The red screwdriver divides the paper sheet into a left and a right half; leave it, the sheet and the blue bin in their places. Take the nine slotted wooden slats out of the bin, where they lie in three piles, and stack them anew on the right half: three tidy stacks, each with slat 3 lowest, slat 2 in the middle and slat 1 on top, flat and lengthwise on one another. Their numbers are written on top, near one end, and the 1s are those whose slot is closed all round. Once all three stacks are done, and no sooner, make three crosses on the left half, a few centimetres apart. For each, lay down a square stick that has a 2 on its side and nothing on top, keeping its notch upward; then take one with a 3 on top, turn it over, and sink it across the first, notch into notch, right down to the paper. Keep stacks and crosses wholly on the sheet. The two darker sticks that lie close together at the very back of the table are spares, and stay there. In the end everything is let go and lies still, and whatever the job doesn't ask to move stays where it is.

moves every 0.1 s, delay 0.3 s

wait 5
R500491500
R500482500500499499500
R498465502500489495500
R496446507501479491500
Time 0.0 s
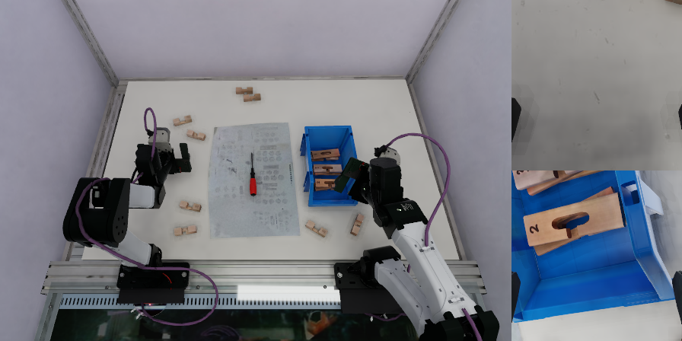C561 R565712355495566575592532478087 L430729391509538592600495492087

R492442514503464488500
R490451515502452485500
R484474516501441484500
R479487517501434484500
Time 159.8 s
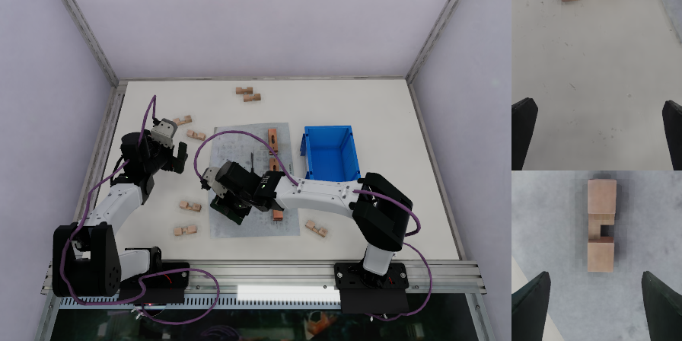C561 R482717336442578522538502592053 L437711381537549579587512451067

R567469504503512513513 L530500426479555518492
R571476508500519506508 L529506425479556517500
R574487510495525498513 L524519429478557517500
R578500510489530493508 L519527433478557516500
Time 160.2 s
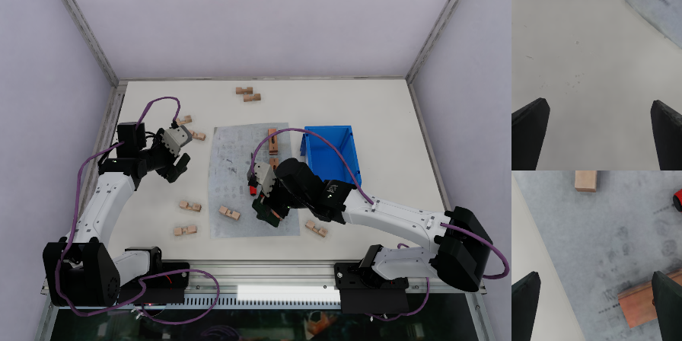C561 R503703335426560529540505592065 L443706367553569550554518418055

R580506511487534490513 L513538446480550514500
R580503513487536490508 L507544456483543511500
R579495515491538491507 L502541470489529507500
R579491515493538492500 L498539478492518504500
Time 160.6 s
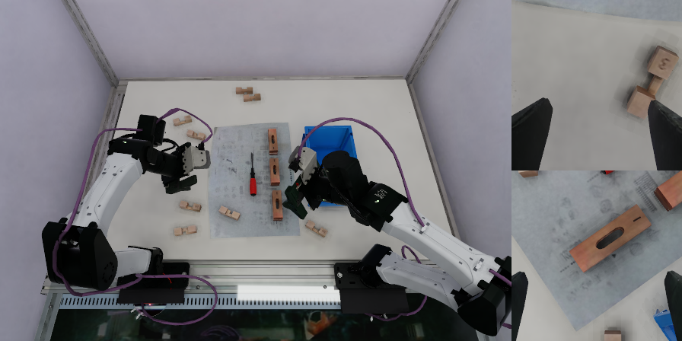C561 R524696341435560547562507578080 L450713352554584507503507400052

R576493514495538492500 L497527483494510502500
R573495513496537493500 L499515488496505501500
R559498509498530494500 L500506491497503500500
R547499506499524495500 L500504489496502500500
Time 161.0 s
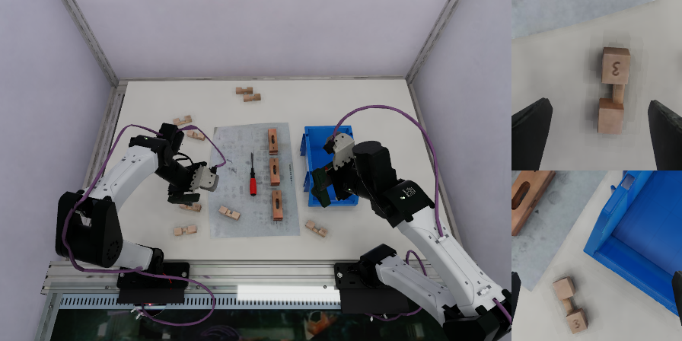C561 R547692348461566564587505548087 L450724347548587489480499402052

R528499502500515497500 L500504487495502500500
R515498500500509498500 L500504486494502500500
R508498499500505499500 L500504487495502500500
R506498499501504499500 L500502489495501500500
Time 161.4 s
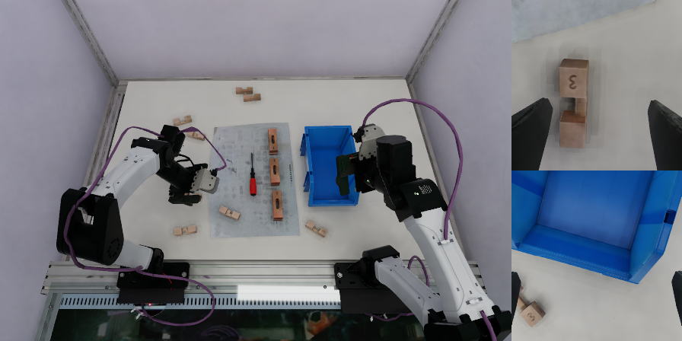C561 R561692352480569570596502526087 L450724348548587491479501402052

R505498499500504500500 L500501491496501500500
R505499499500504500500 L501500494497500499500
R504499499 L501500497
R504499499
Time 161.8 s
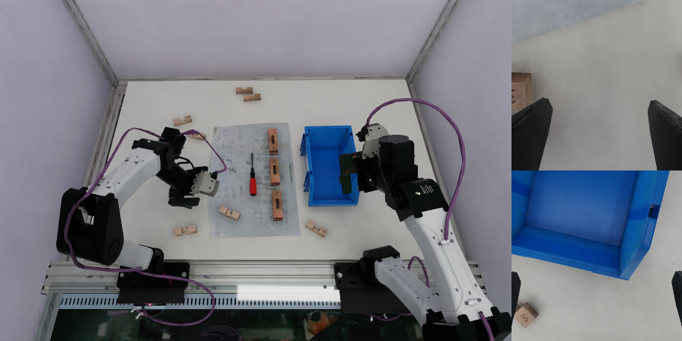C561 R563692352483569570597500523087 L450725346547587488477499403052

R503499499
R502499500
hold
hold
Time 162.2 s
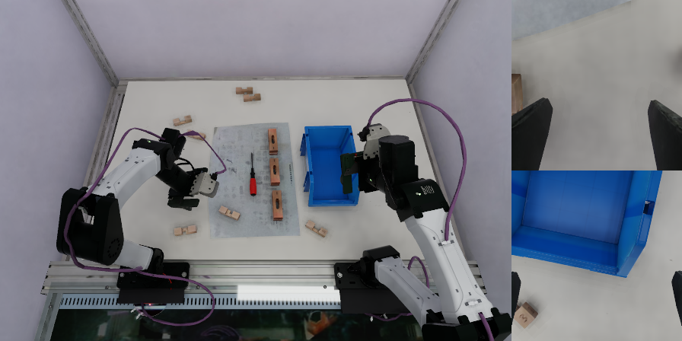C561 R564692351485569571598500520087 L450725345547587486477497403052

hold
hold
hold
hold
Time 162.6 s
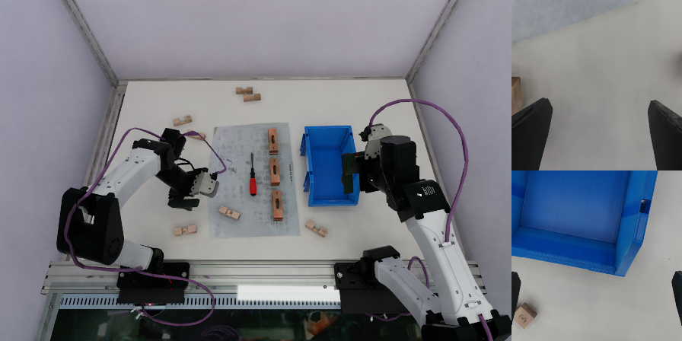C561 R564691351486569571598500520087 L450725345548587486477497403052

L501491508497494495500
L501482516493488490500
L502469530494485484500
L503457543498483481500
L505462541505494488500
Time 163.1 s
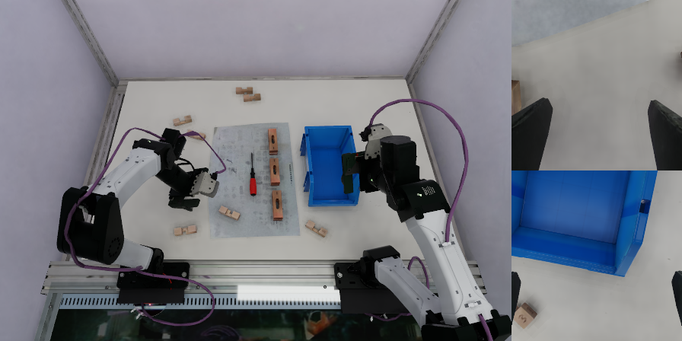C561 R564691351486569571598500520087 L450725345550585484479494402052

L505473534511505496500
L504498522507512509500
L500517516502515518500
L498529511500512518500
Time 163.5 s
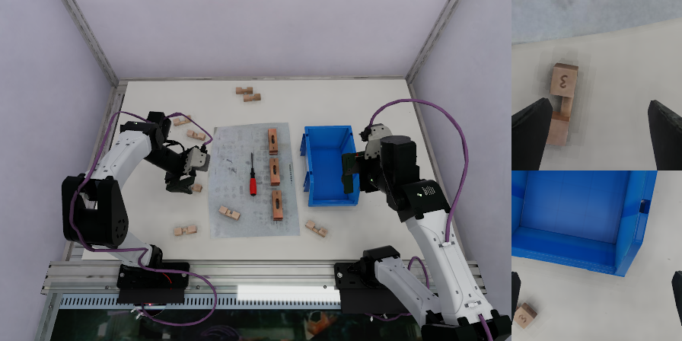C561 R564691351486569571598500519087 L450717356562578491490497401052

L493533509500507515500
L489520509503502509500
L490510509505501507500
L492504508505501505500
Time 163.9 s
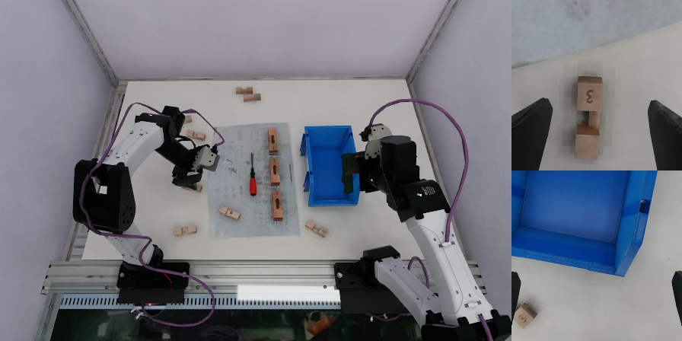C561 R564691351486569571598500519087 L454723359553583482476494403052

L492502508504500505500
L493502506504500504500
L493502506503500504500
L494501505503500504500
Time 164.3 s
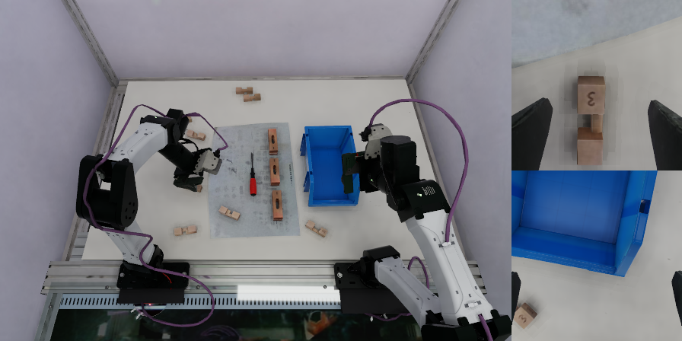C561 R564691351486569571598500519087 L453725360551584483476495403052

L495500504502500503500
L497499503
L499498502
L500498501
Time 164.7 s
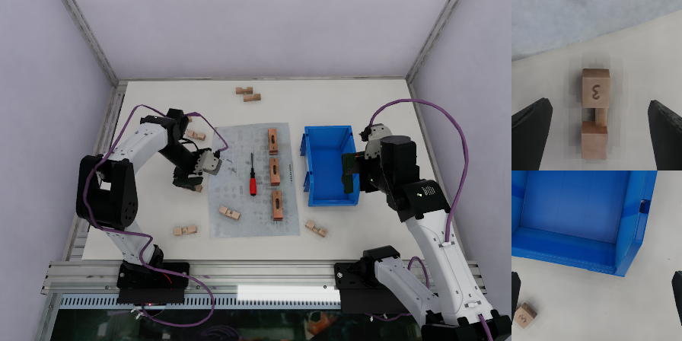C561 R564691351486569571598500519087 L451726361548586484476496403052

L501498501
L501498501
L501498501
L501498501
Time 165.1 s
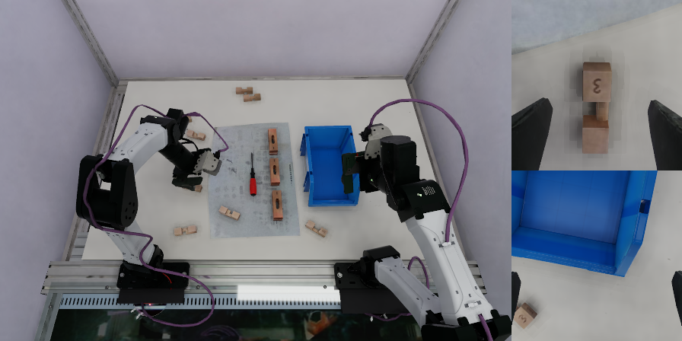C561 R564691351486569571598500519087 L451726361547587485476496403052

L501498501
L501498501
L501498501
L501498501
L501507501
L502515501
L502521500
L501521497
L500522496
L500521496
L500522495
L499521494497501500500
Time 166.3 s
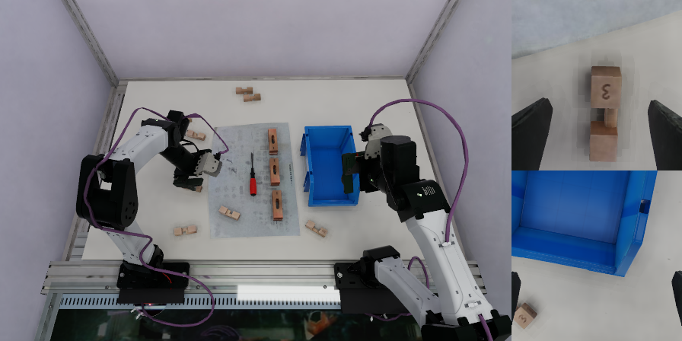C561 R564691351486569571598500519087 L451729363547587487476499403052

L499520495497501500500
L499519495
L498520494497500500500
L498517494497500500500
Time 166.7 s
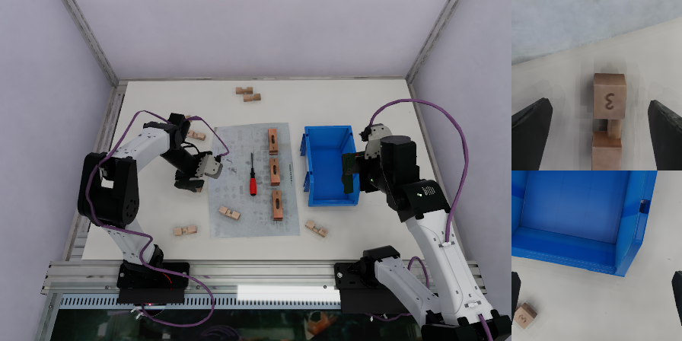C561 R564691351486569571598500519087 L451732363547587487476499403052

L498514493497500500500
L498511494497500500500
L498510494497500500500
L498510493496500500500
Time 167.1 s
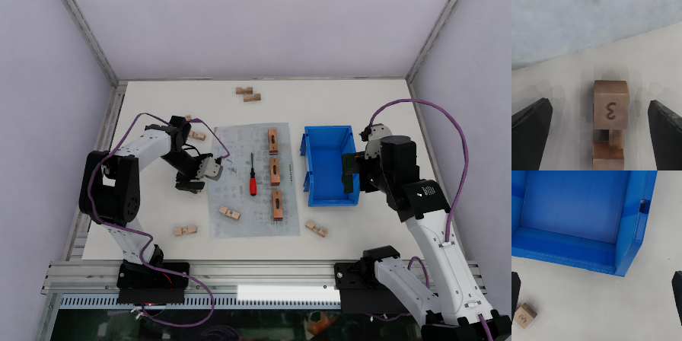C561 R564691351486569571598500519087 L451735363547587487475499403052

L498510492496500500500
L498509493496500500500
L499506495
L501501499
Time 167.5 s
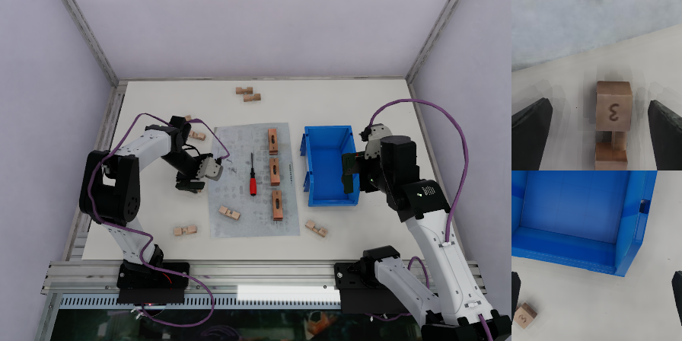C561 R564691351486569571598500519087 L451736363547587487475499403052

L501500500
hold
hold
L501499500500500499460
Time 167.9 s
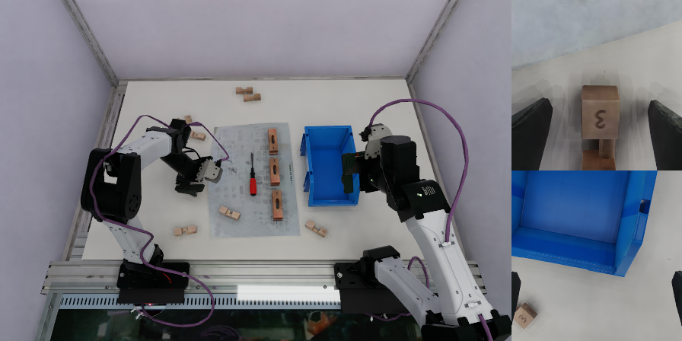C561 R564691351486569571598500519087 L450737362547587485475497403052

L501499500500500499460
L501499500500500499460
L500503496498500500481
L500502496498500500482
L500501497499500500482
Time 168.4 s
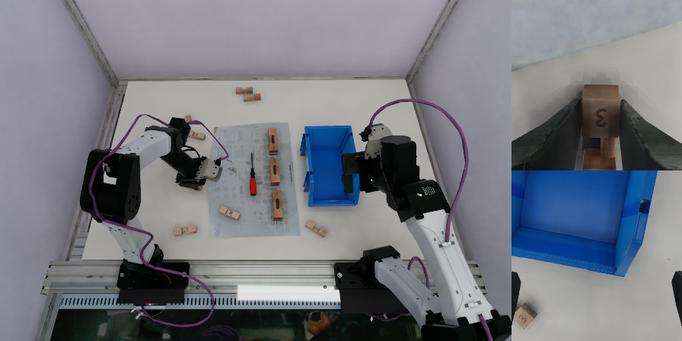C561 R564691351486569571598500519087 L450736363548587486475498403019

L500501497
R491489497506496505500 L501492499502500500490
R483479494511493509500 L501484502505500499490
R470464489519489517500 L503462504507498497490
R460454485525485522500 L505440507509495496490
R452451483527482526500 L513423508503486490490
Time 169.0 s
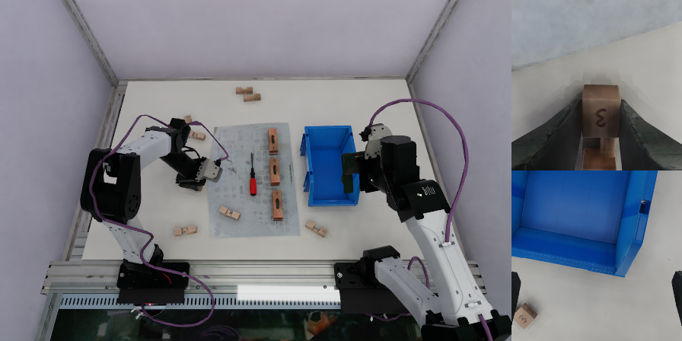C561 R564691351484568572598501520087 L450737362548587486475498403018

R450454483527480528500 L520415510496477485490
R450459485526480528500 L529421502484470481490
R451460486526480529500 L534430493475467478490
R451457485528480531500 L541436487468467477490
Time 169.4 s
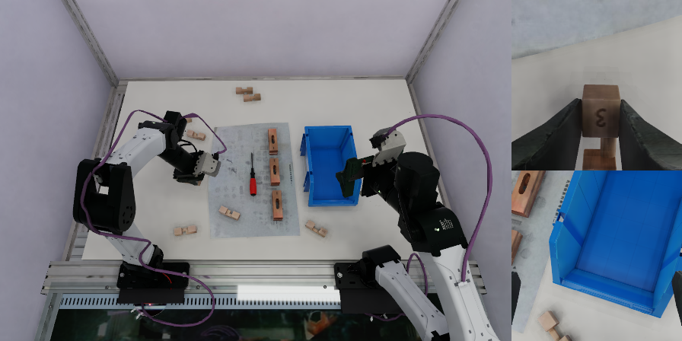C561 R553671346460535585592513538087 L453721365554584494482504402018

R454454484531481533500 L546438486465467476490
R459457488530484533500 L551438487463469475490
R464459491529487533500 L553440488461470475490
R469464499526492530500 L556439489460473475490
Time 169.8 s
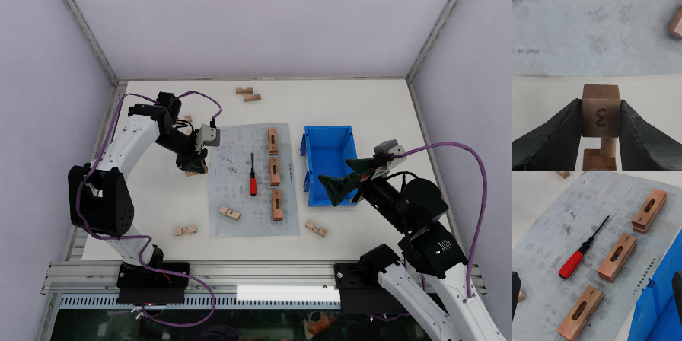C561 R537661340436499577575522563087 L462705363570571494512480403018

R471469504524494527500 L556436492461475476490
R473477509519497522500 L554435496463478477490
R476482509515498518500 L552434497465481478490
R481484507512499514500 L547436496467484479490
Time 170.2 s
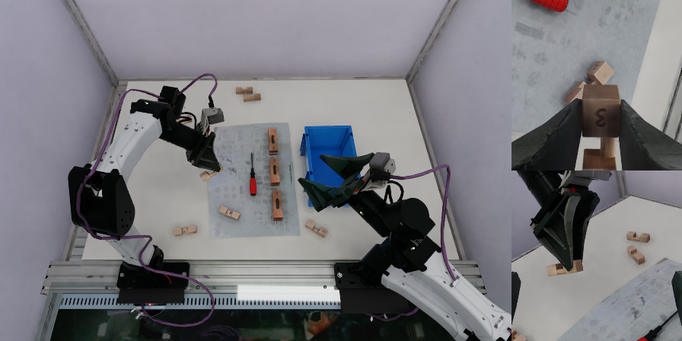C561 R525653338430464562558522578087 L476694358584554491530440426018

R485485506510501511500 L544439495468486480490
R494490503507502508500 L540441496469488481490
R499495500504502505500 L538441497472489481490
R504496498503502504500 L536440498473491481490
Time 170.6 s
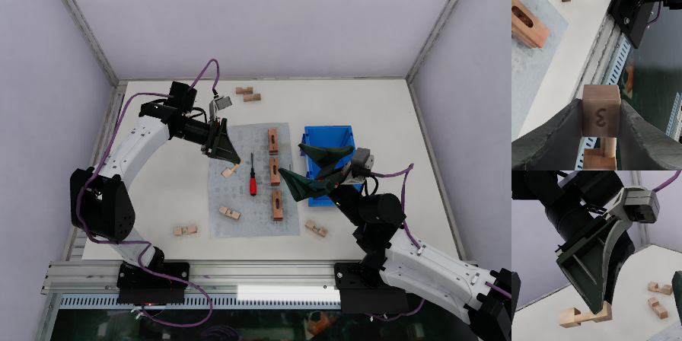C561 R515651343433451556553521582087 L489682356593537491530413460018

R505497497502501503500 L535440498475492481490
R503503498 L534438498476493481490
R501507499 L532437497477493480490
R500508500 L526441497483493482490
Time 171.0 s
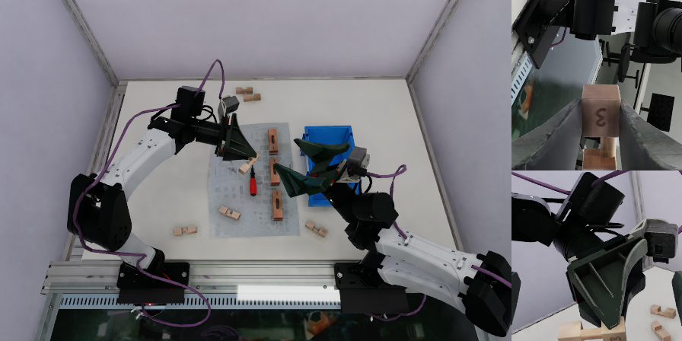C561 R514648343436446554553520582087 L500673355597522492522403496018

R499510501 L520445499488493484490
R499510501498501498500 L512453502496493487490
R499508501 L507461503501494490490
R499504500 L503470502505494492490
